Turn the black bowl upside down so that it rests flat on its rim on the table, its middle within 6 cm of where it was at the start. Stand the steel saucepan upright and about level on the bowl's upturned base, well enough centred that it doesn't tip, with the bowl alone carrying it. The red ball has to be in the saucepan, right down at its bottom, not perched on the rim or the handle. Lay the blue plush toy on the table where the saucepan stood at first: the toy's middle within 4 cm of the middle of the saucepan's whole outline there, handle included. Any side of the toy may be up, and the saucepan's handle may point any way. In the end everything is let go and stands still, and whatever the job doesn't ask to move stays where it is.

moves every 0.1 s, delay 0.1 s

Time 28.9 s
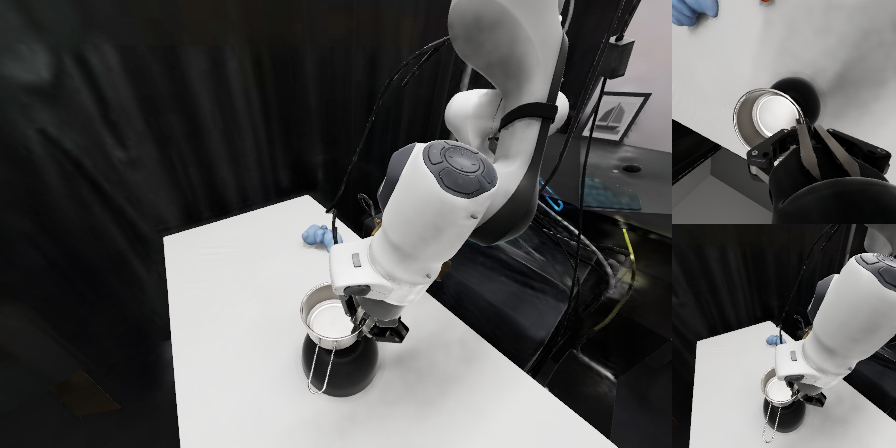C534 R510607319479597514577525441007e576469384

R507512494
R506510493
R505509493
R505509494
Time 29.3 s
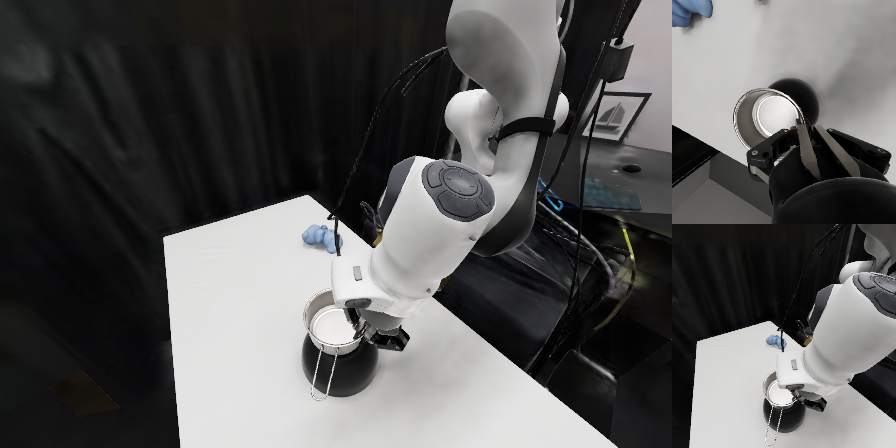C534 R511611318480597515576525440007e574471382

R505508494
R504505495
R503503496
R503501496
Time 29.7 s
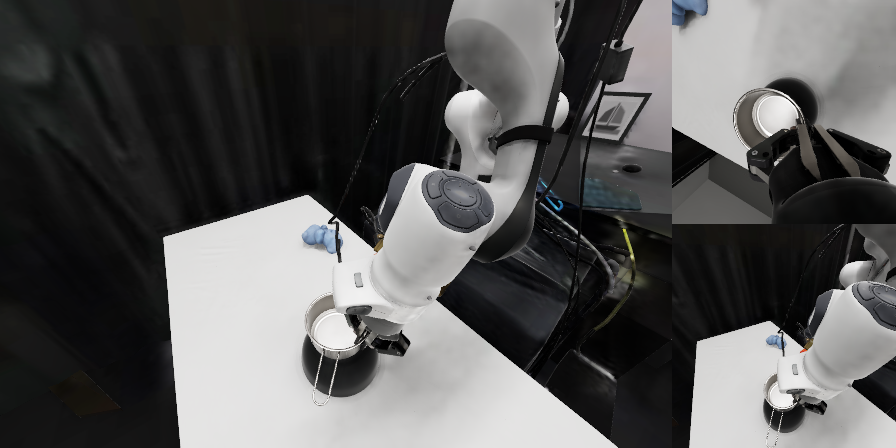C534 R511613317480597515576525440007e574472381

R504501497
R504501497
R504501497
R504501497
R504501498
R503501499
R502501500
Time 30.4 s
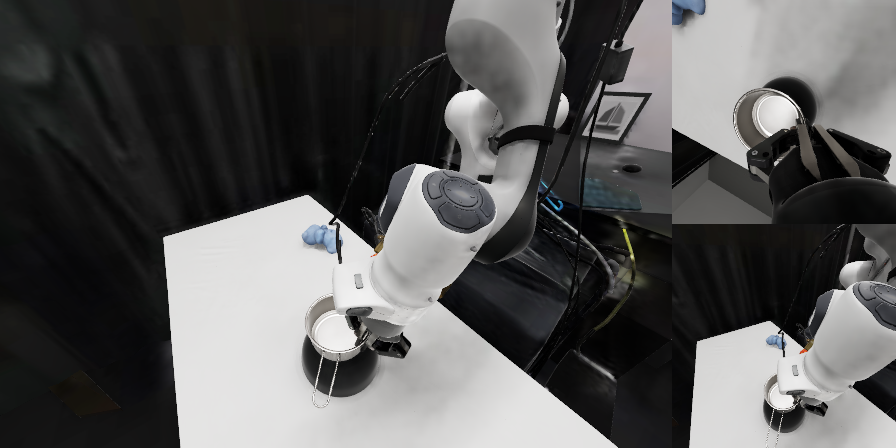C534 R512613317480597515576525440007e574472381

R502501501
R501501501
R501501501501499499526
R501501501501499499526
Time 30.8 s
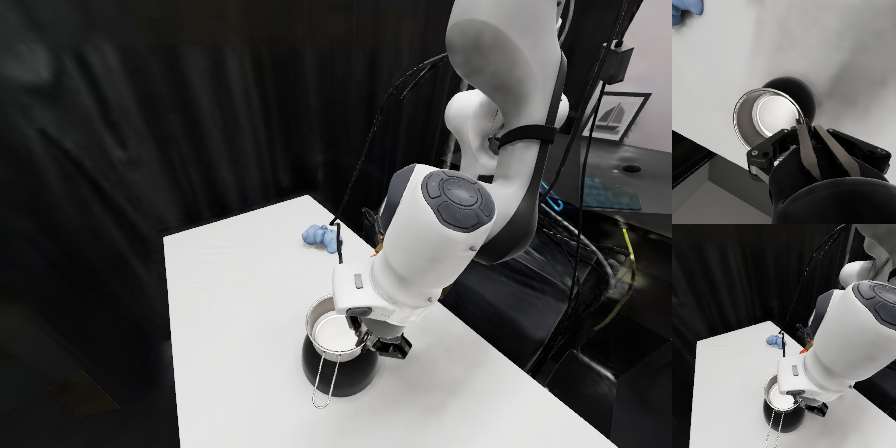C534 R512613316481597514576524439007e574472381

R501501502501499499524
R499500502501499500516
R498498502501499500508
R498497501
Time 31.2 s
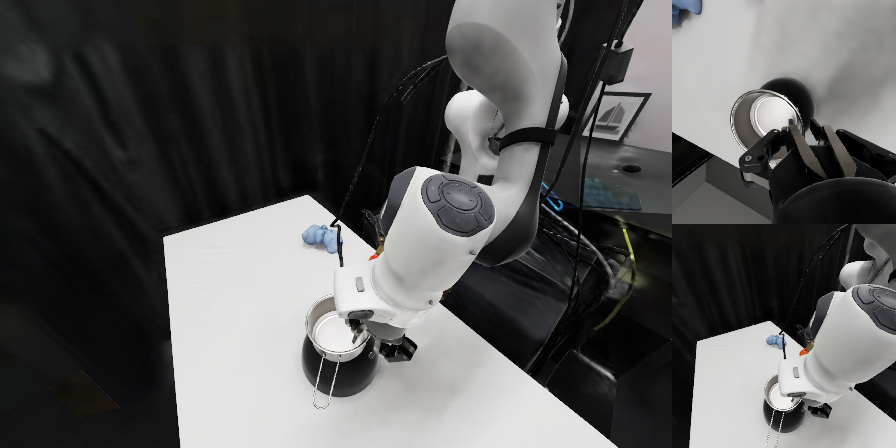C534 R513614316482597515577524440032e574473380

R498498502
R499498502
R499499502
R499499502
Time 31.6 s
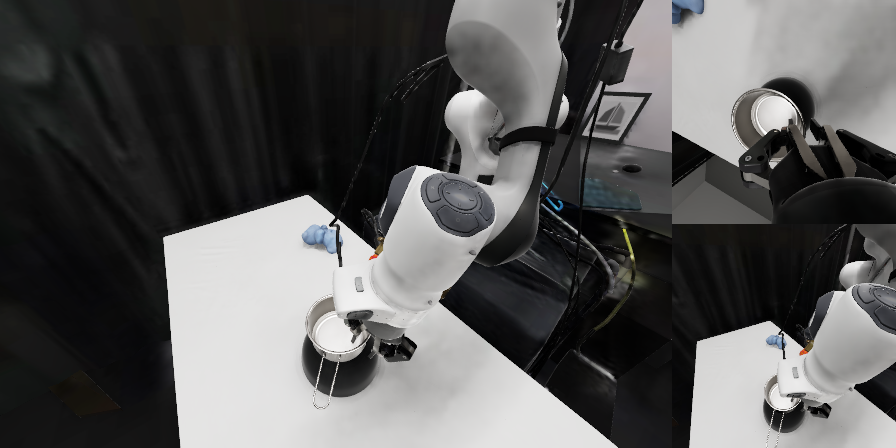C534 R512614316482597515577524441032e574473380

hold
hold
R502477503500501500500
R504455505
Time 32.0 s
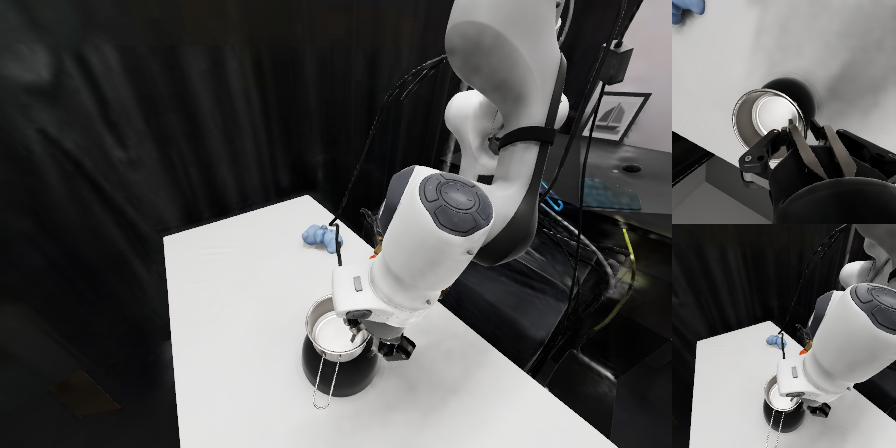C534 R512614317482597515577524440032e574472381

R513455516498504500500
R523463527496507499500
R533477538496509497500
R539492546496511497500
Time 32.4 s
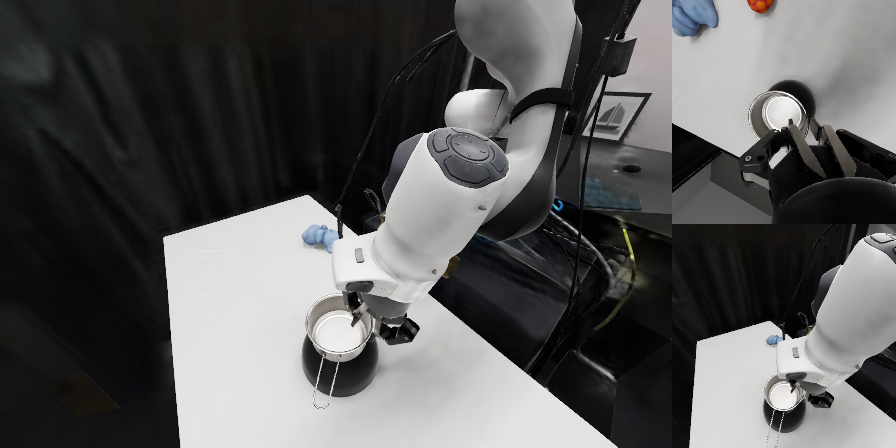C534 R513603319482597515575524438032e578467387

R540500547495512497500
R540504545494513498500
R530503531494510499500
R527504532493510500500
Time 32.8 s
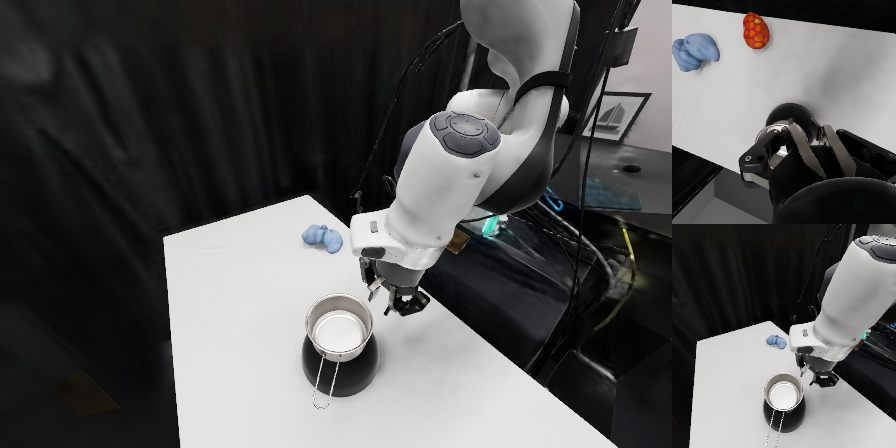C534 R523603332487598516569520431032e582462394

R525504534492511500500
R527506540492513499500
R521503531493510500500
R518502533493511500511
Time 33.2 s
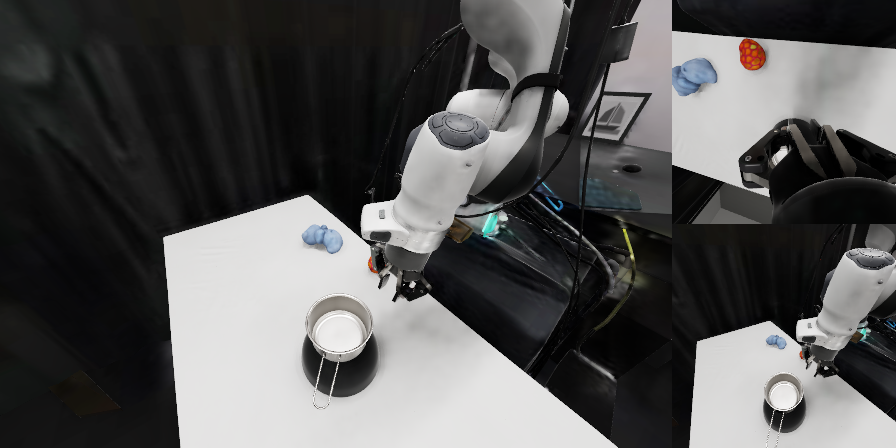C534 R529606342491599514564517425032e585459400

R516502536493512500511
R516504542492513499509
R513502533493510500500
R511502534493510500512
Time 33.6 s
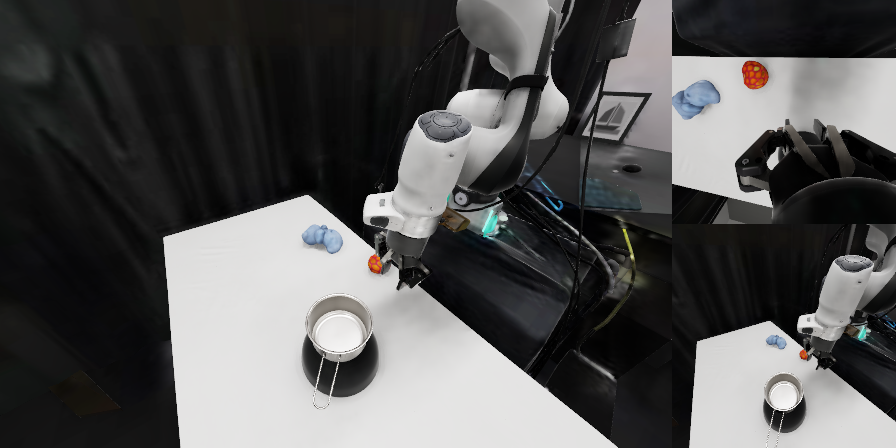C534 R532608352494599512557514419044e587457405

R508503536493511500512
R507504542492512500512
R505502533493509500500
R503502534493508500514
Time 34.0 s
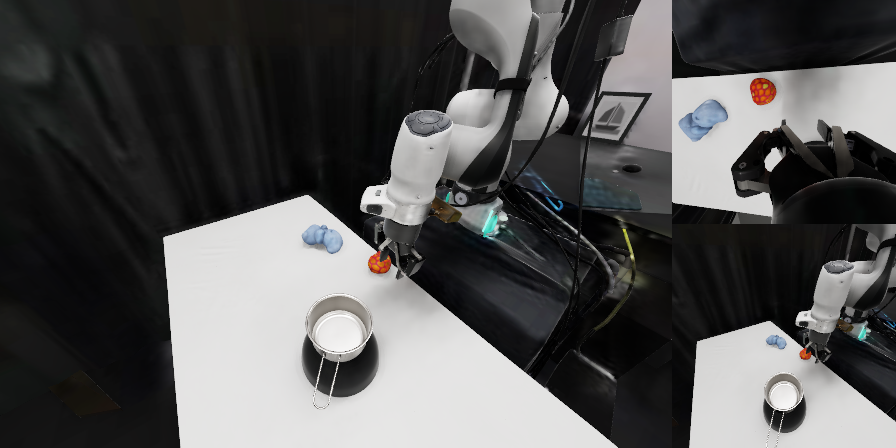C534 R534610363497599510548510413056e588456409

R502502536493509500514
R500503539493510500512
R500501532494508501500
R500501527494507501514
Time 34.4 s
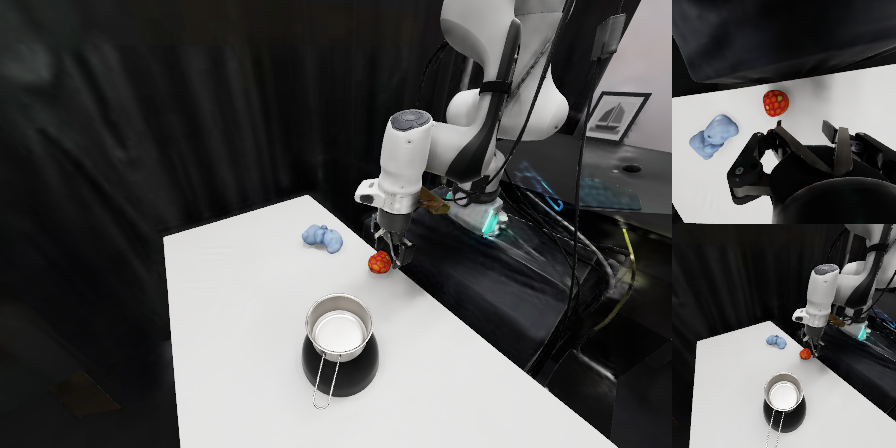C534 R533612375499600507541507409070e588455413

R501500522494506501514
R501500520494506501511
R501499518494505502500
R501499515495504502500
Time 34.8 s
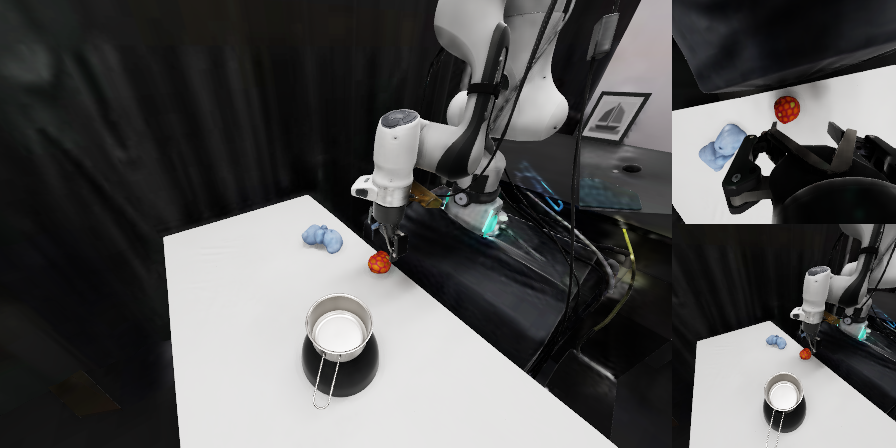C534 R533613382501600505536504407084e588455415

R501498513495504502500
R501498510496504502500
R500497510496503502500
R500497509496503502500
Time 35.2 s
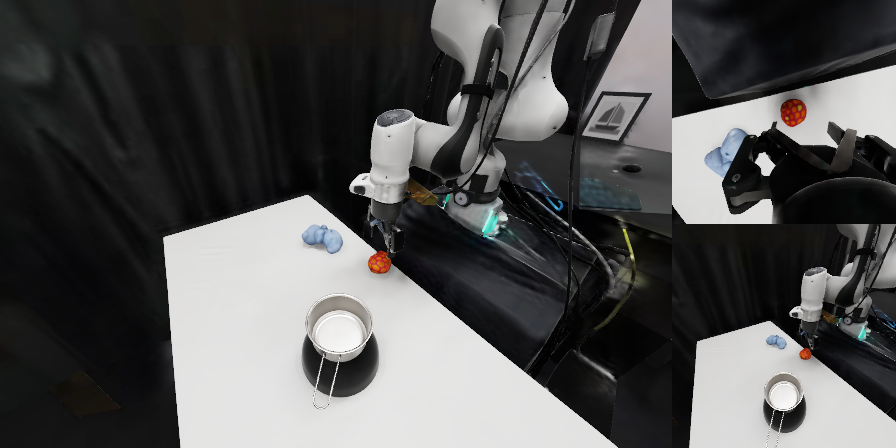C534 R532614386502600504533503406084e588455416

R500498509495503502500
R501497507496503503500
R501497504496502503500
R501496502497502503500
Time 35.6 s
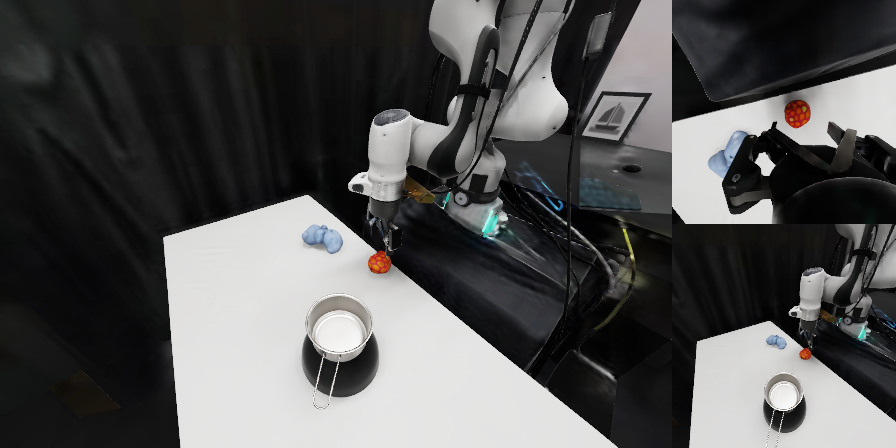C534 R532614388503600503531502405084e588455416

R501496501497501503500
R501496501497501503500
R501496501497501503500
R501496501497501502500
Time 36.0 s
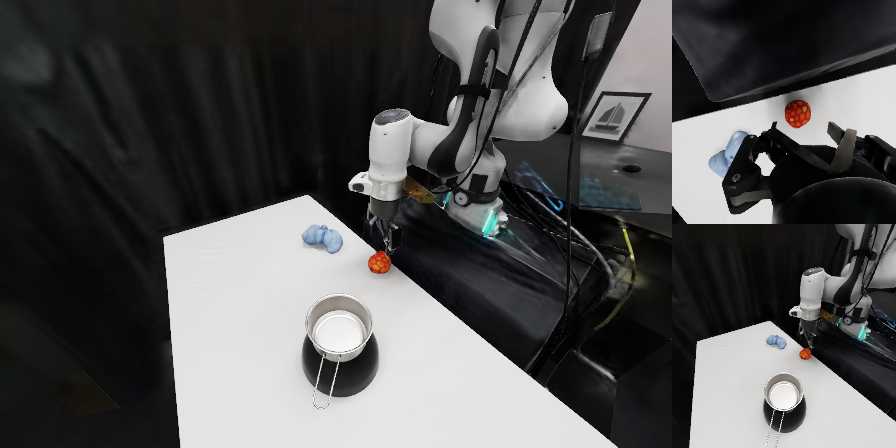C534 R532614389502600502531502405084e588455417

R501497501
R501498500
hold
hold
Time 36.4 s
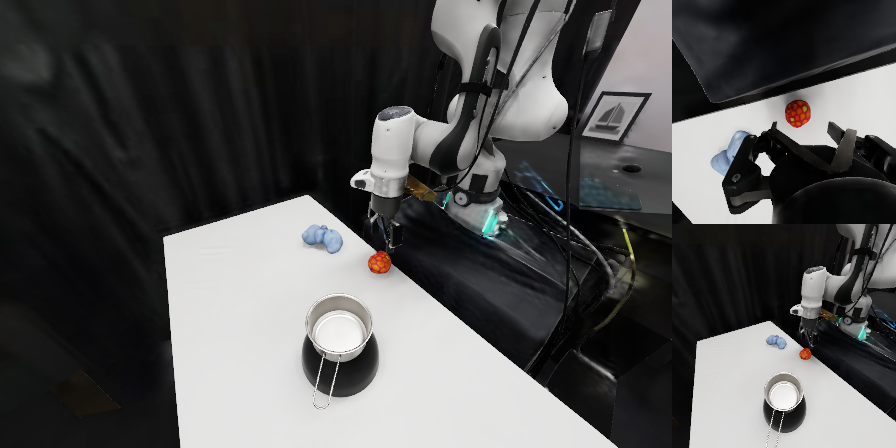C534 R532613389500600500530500405084e590454419

hold
hold
hold
hold
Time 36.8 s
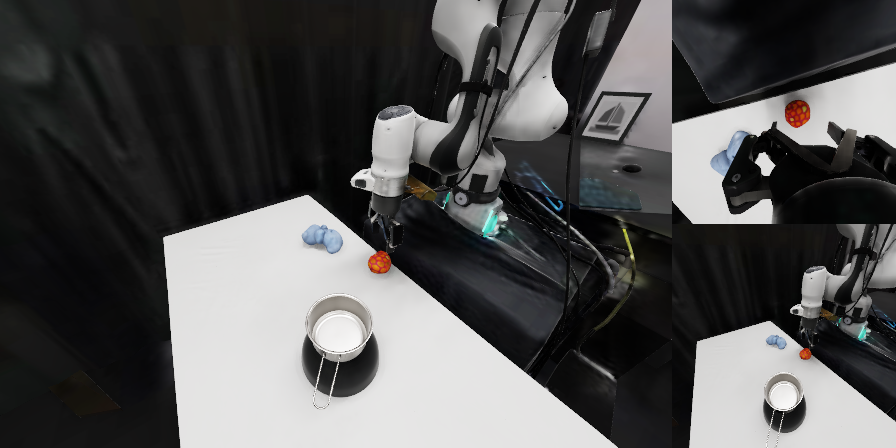C534 R533613389500600500530500405084e590454419

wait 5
R499501500
R498501500
R498501500
R498501500
R498500500
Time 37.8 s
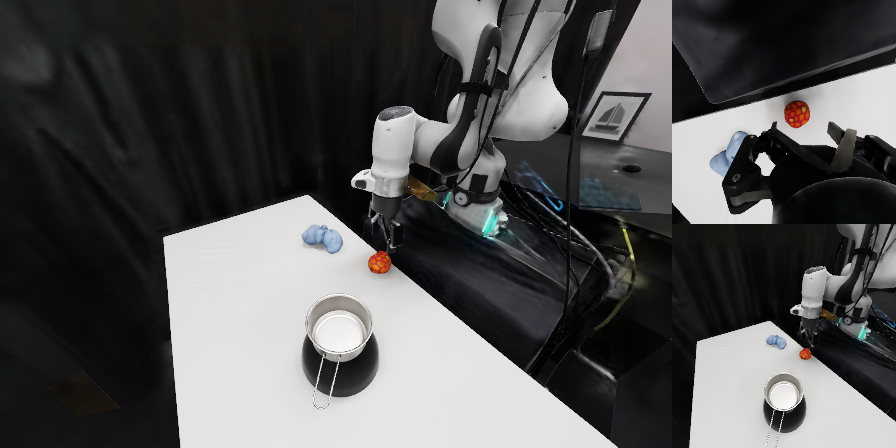C534 R533613389500600500530500405084e590454419

hold
hold
R500515500
R500530500
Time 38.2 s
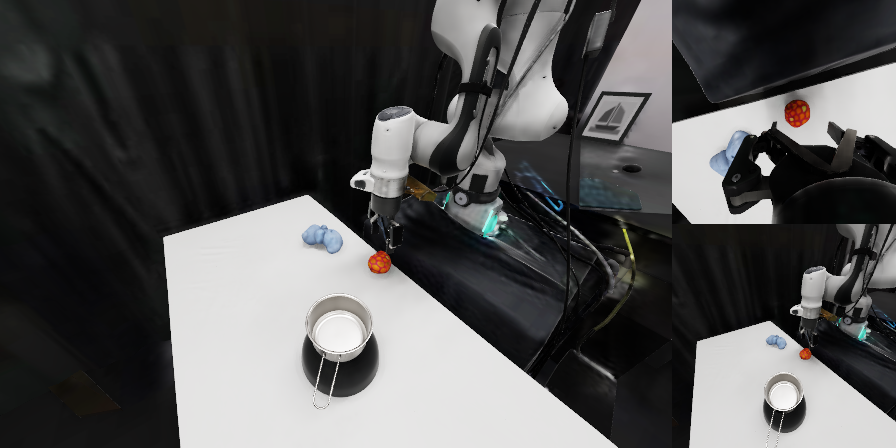C534 R532614389500600500530500405084e588455417

R501533501
R501540502
R500542501
R499540499
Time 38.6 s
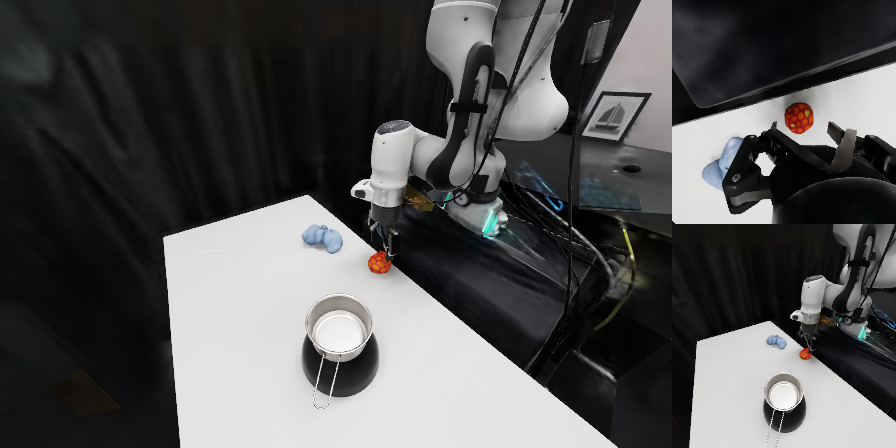C534 R533622389500600499529499404084e581458409

R499537500
R498525501
R498514500
R498506499
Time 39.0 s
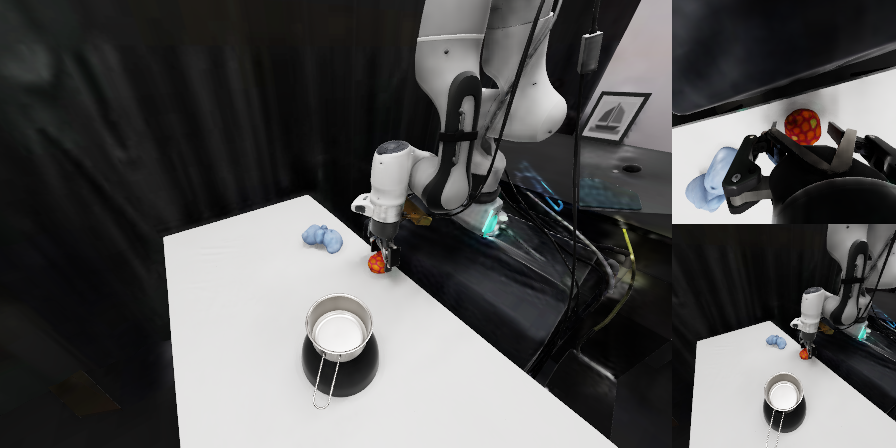C534 R533631389500600501530501405084e571464401

R499500497
R500499497
R500498498
R500498499499500500460
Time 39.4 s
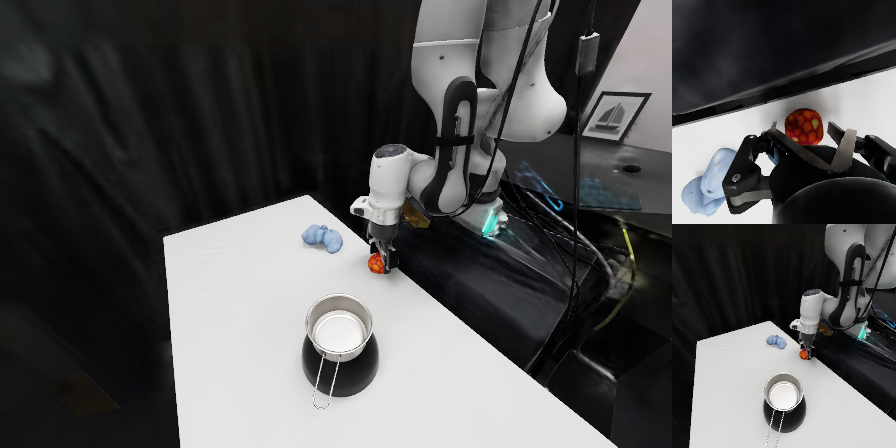C534 R532633389501600501530500405084e569465401

R500498500500500500460
R500498500500500500460
R500498500500500500460
R500498500500500500460
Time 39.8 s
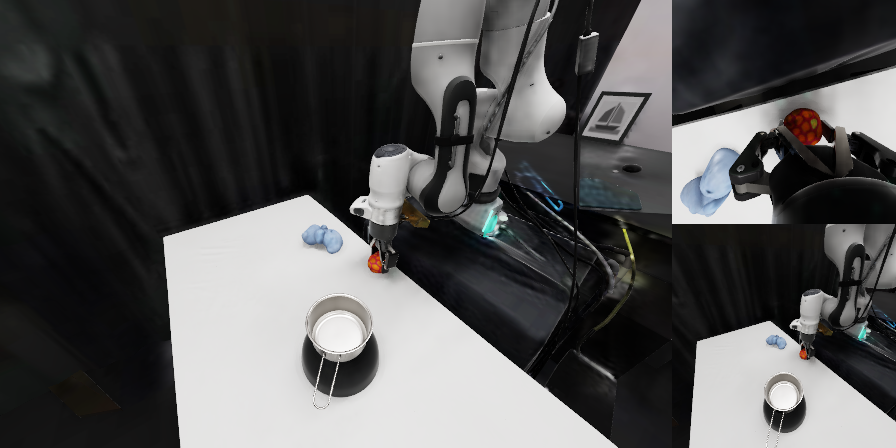C534 R532633389501600500530500405059e568465401

R501499500500500500460
R501499500500500500460
R501499500500500500460
hold
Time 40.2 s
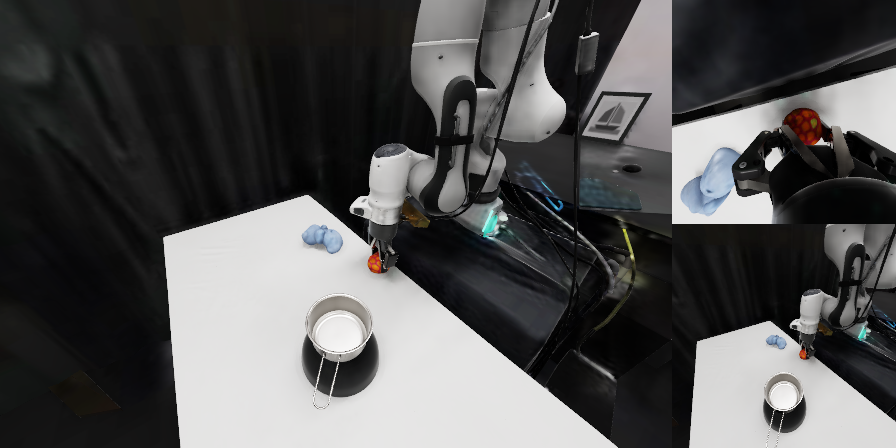C534 R532632389500600500530500405054e569464401

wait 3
R501476500
R501453500
R499435490500503500490
R500424479498507499490e572464574
R496429464498513499490
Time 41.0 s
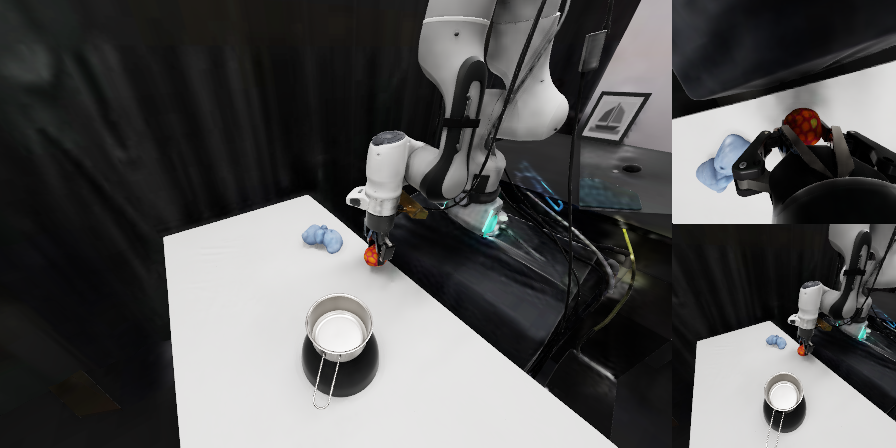C534 R529623388499600502531502405054e578460406

R489438455498517499490
R482455455500517500490
R478470457502517500490
R477481460504516499490
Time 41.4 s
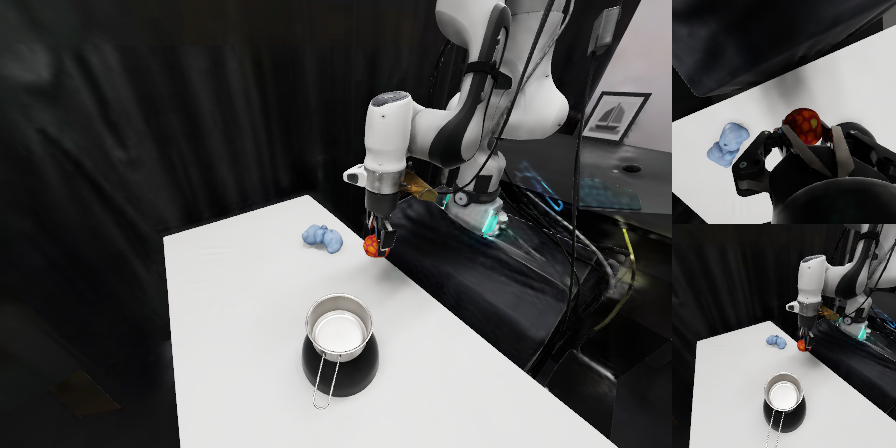C534 R526604374499600497517497401054e591454420

R483491472504513499490
R481493471504513498490
R480494469504514498490
R477492464504515498490
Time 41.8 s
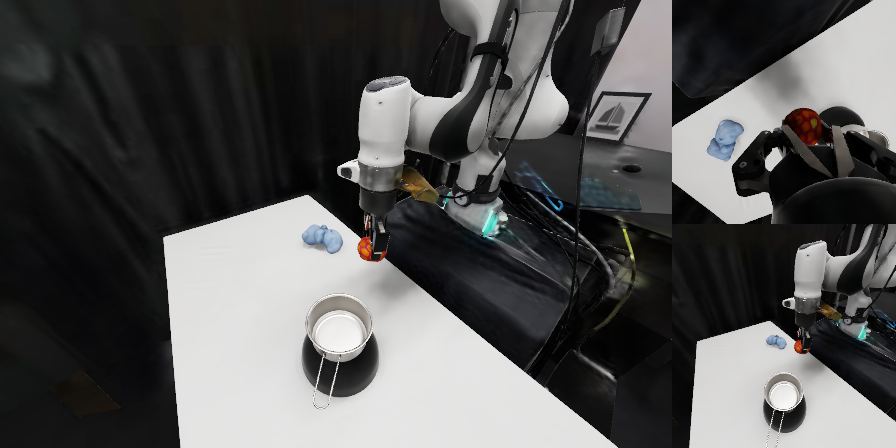C534 R522598364499600497505497400054e591454418

R481495471504512499490
R480496469504512499490
R479495467504514498490
R477493462504515498490
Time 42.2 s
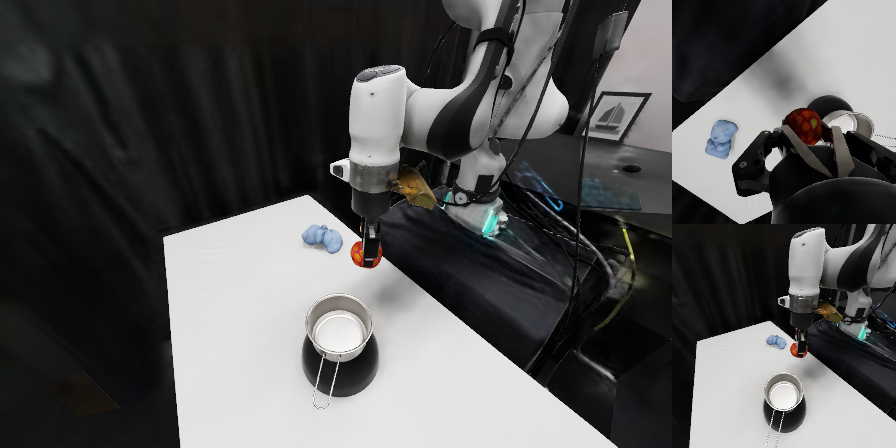C534 R517594355499600497494497400054e589455413

R480496470504512498490
R479497468504513498490
R478497467504514498490
R476495462504515499490
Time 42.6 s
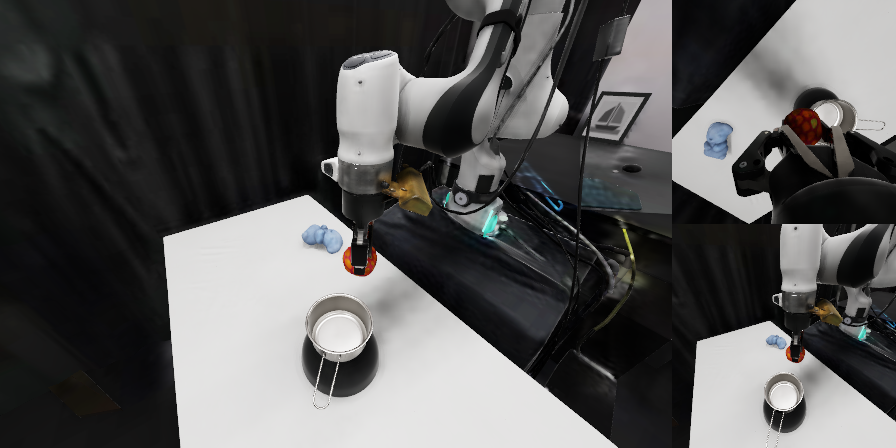C534 R512590345499600496483496402054e587456409

R480498469504512499490
R480507467504513499490
R478514465504515498490
R476519462504516498490
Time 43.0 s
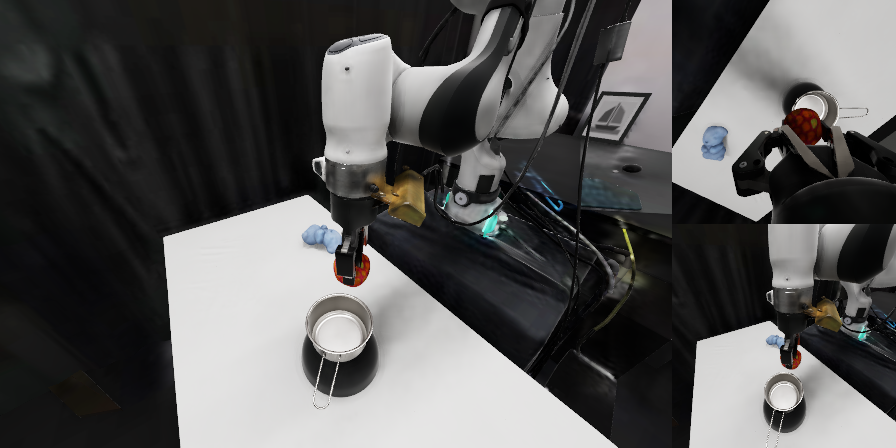C534 R507586335499600496472496404054e584458403

R479533468505513498490
R483547477505509498490
R488555486505507498490
R489547491504506499490
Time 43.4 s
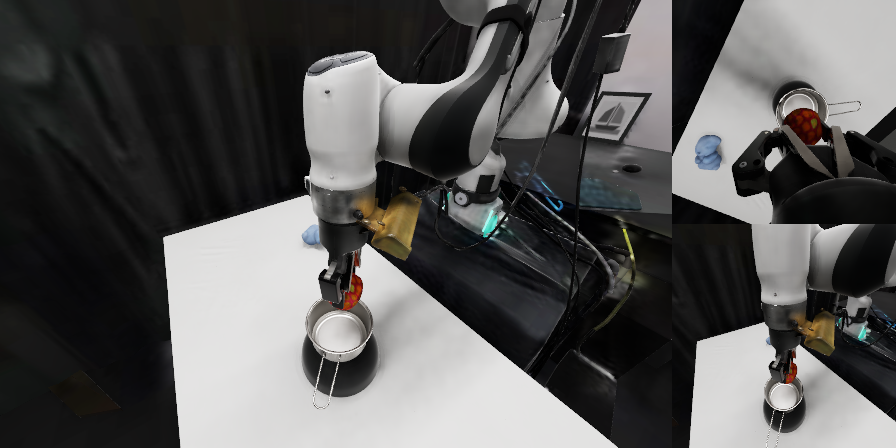C534 R504592327500600497463498407054e580463394

R489543493503505501490
R490537494502504501490
R492533495501503501490
R492531496501503501490
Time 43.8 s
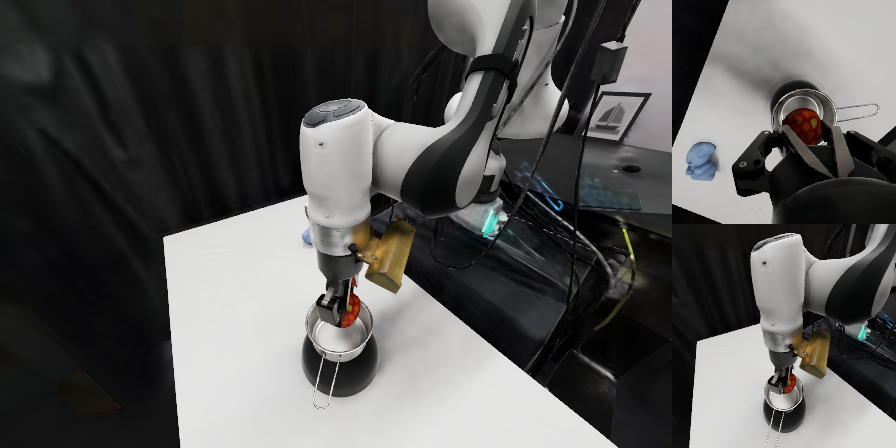C534 R503602326501600499461500408054e576467387

R492528497
R492525498
R492523498
R493522498
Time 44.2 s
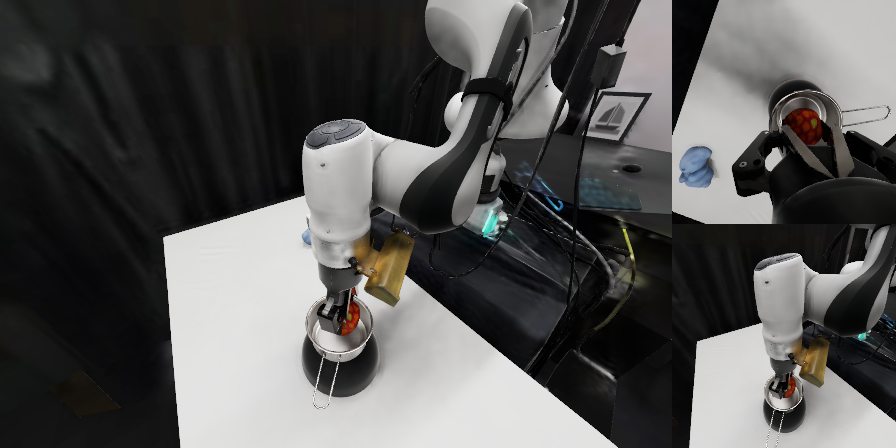C534 R503607325500600499460500408054e575469385

R493522498
R493522498
R493519498
R493517498
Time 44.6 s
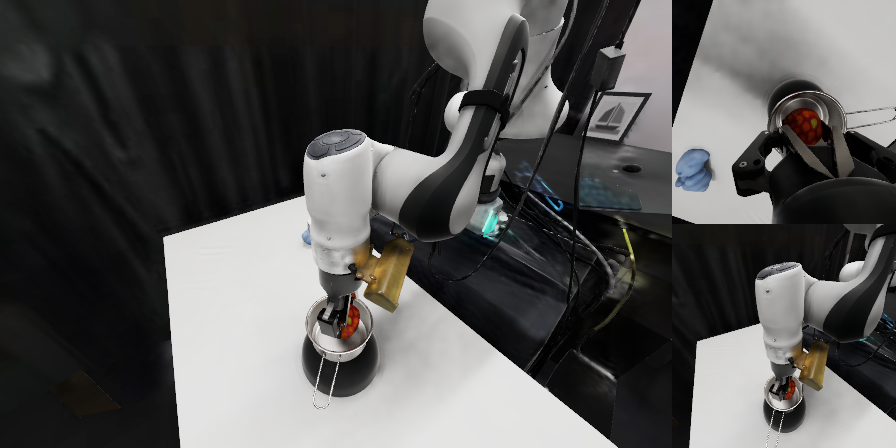C534 R503610325500600500460500409054e574470384

R493514498
R493513499
R493512499
R493512499
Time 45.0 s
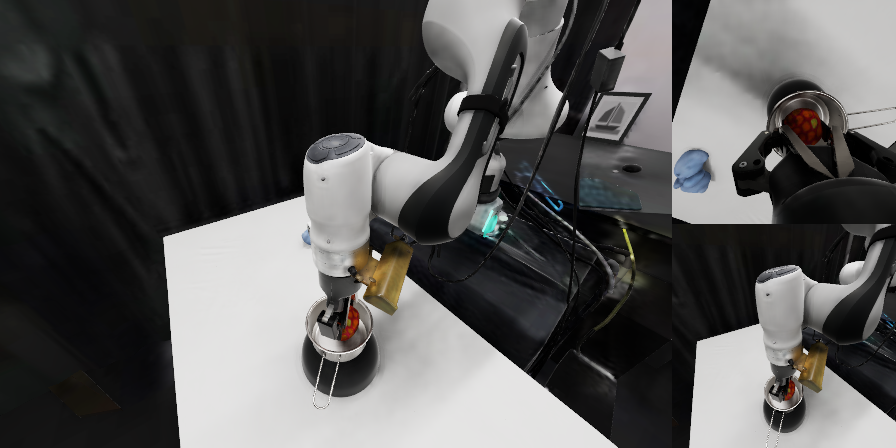C534 R503611325500600500459500409054e573471383

R494511499
R496509499
R498505499
hold
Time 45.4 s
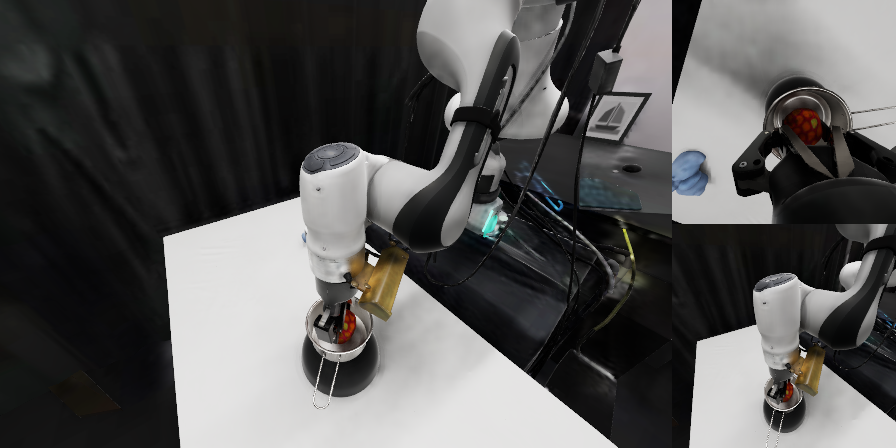C534 R501614325500600500459500409054e572473382

hold
hold
hold
hold
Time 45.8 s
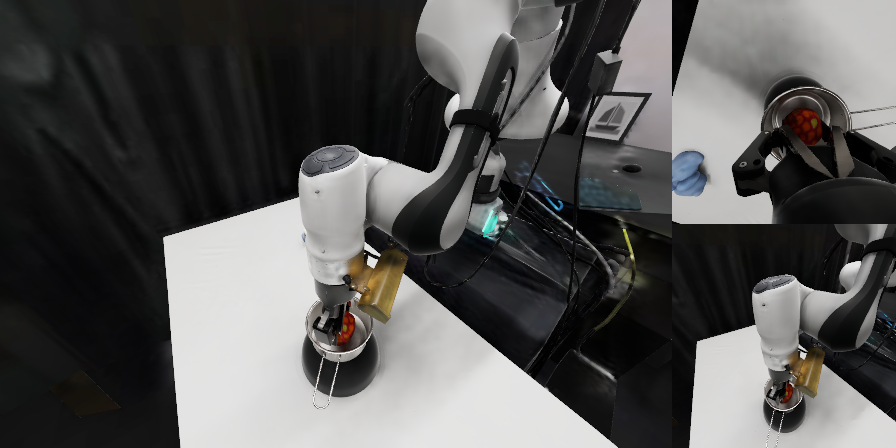C534 R501614325500600500459500409054e571473381

hold
hold
hold
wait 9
R501499501500500500516
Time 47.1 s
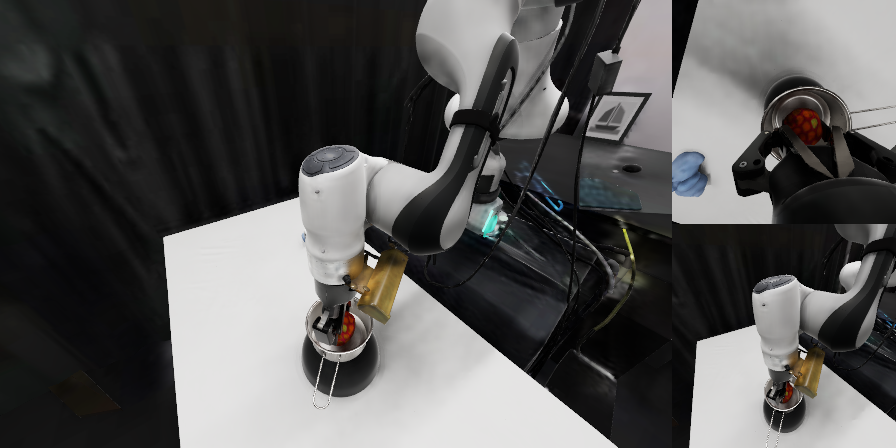C534 R501614325500600500458500409054e571473381

R501499501500500500516
R501499501500500500516
R501499501500500500510
hold
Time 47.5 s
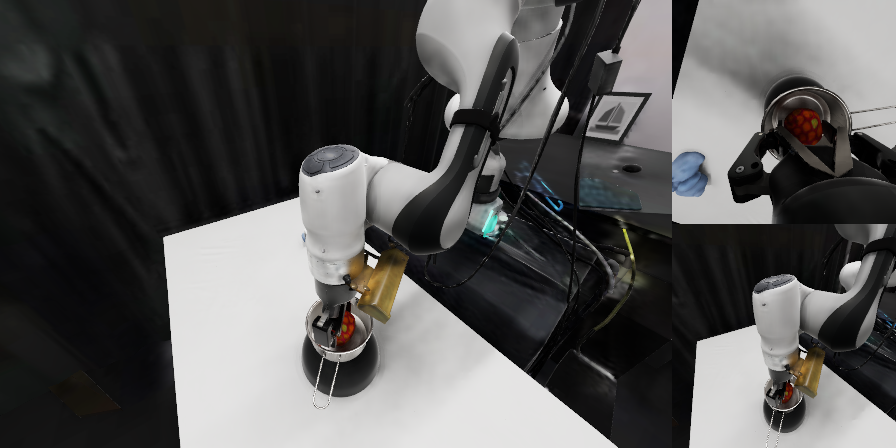C534 R501614325500600500458500409068e571473381

hold
hold
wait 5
R499478501
R499456503
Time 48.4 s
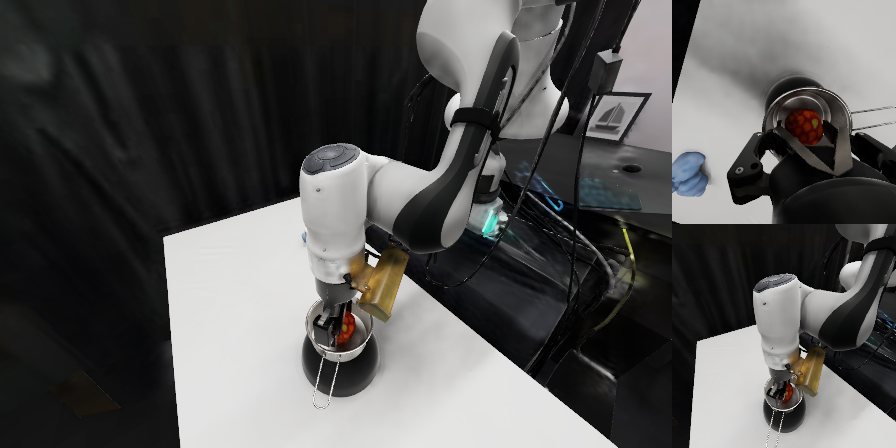C534 R501614325500600500458500409070e572472382

R497453517
R496458533
R496470544
R497486551
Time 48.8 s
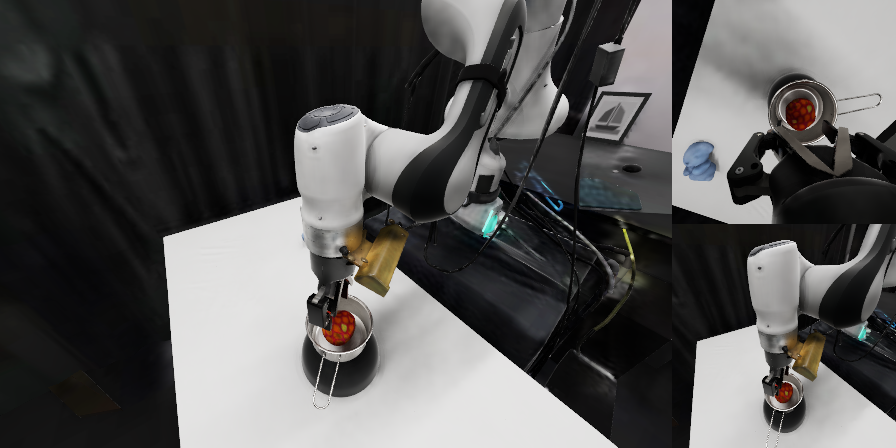C534 R499602328498600499458498409070e575467388

R496496553501498498500
R495501553501497498500
R493503552501497499505
R492504551500497500505
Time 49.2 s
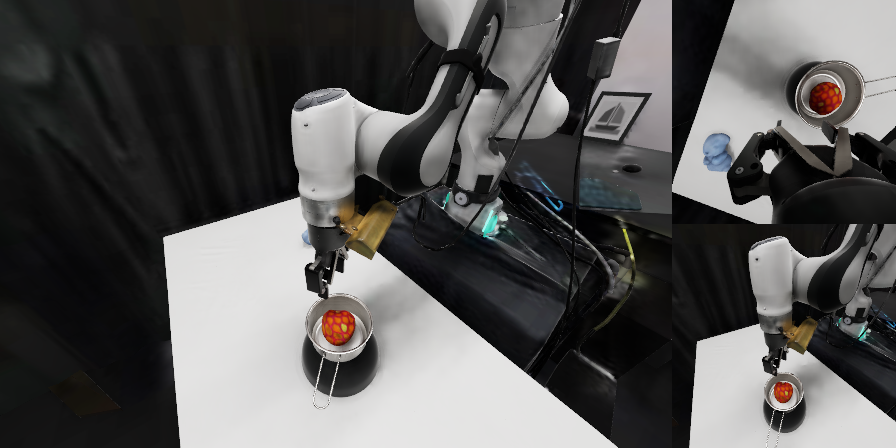C534 R498600343500600500457501410070e576464395

R491504549
R490503549
R489503549
R489502548
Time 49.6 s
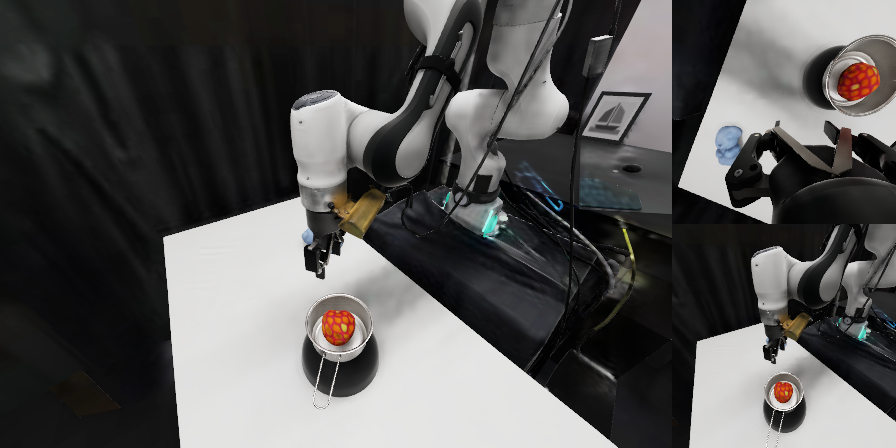C534 R496602358501600501457502410075e576462399

R488502548
R488502548
R488502548
R488503548
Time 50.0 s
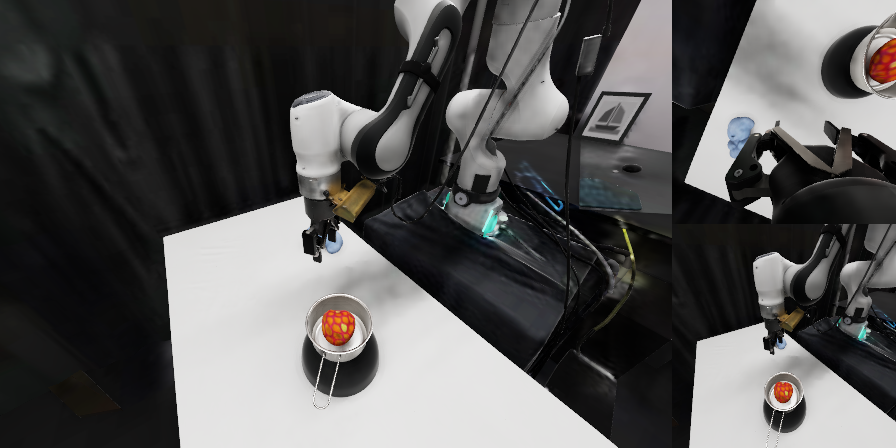C534 R493604373501600501457502410075e575461403

R488503548
R488503547
R487502547498498501506
R487502547498498501506
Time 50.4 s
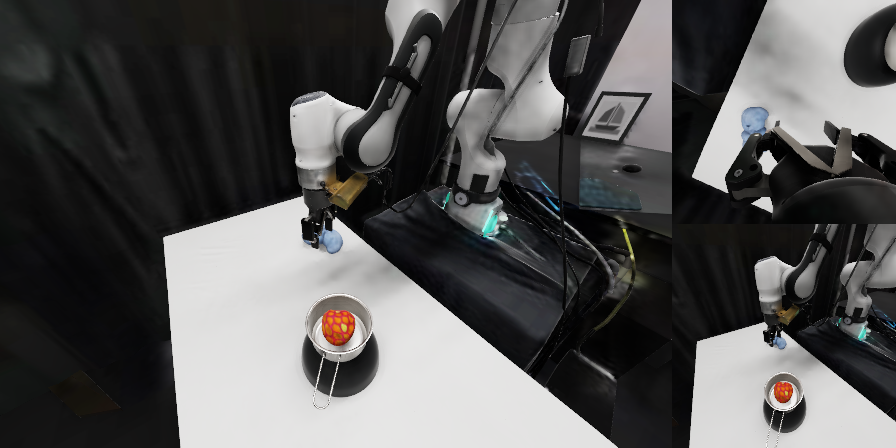C534 R491606387501600502458502409076e574461406

R487503546
R486503546497499501500
R486504546
R485505544
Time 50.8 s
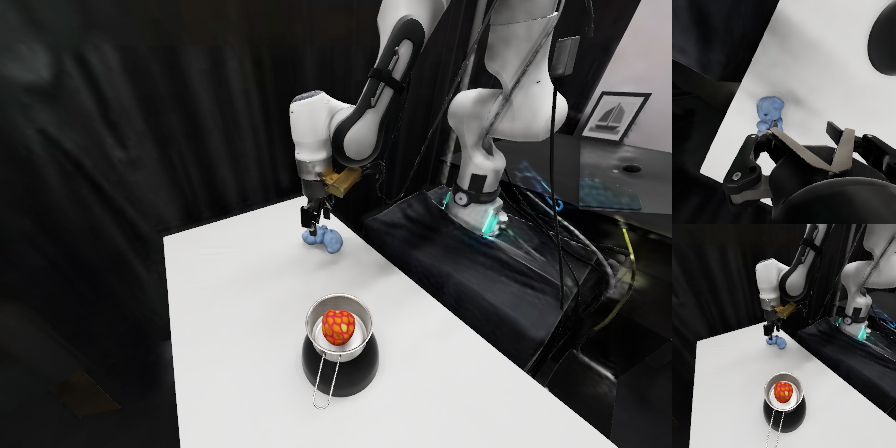C534 R488606402502600502458502409081e572461410

R487505533
R487506528
R487506524
R487506523
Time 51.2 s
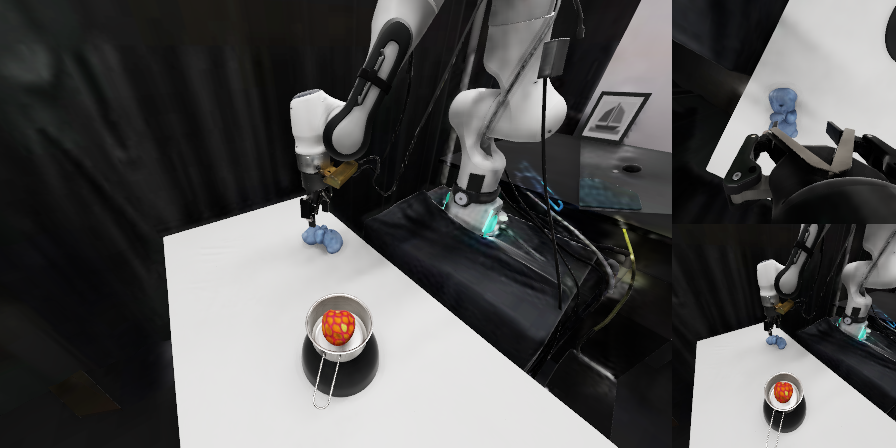C534 R487607412502600501458501409081e571461412

R487506522
R486505520
R486504517
R486504515
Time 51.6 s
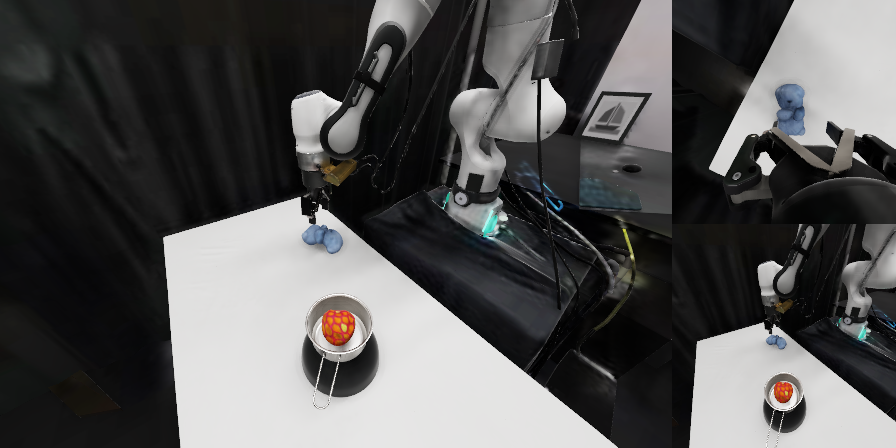C534 R487608417502600500458501409081e570461413

R485503514
R485503514
R484503514
R485503512
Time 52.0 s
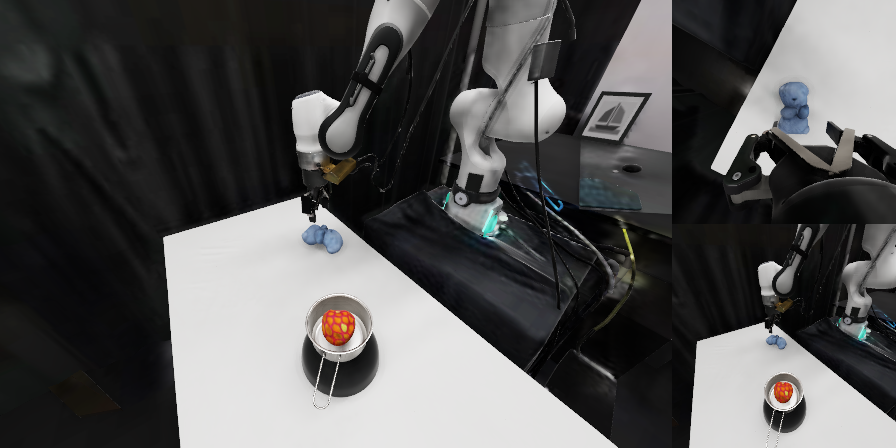C534 R487608420502600500458501409081e569462413

R485503509
R486503507
R486502506
R486502505
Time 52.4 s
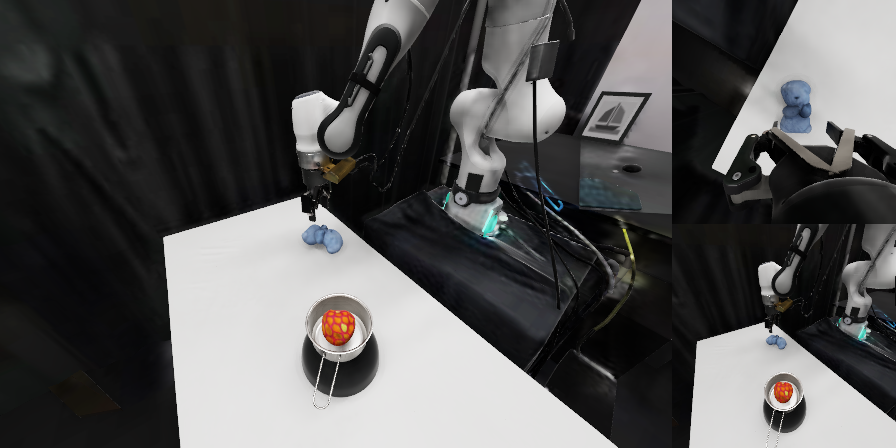C534 R486608421502600500458501409081e569462413

R486502505
R488502505
R492502504
R495502502
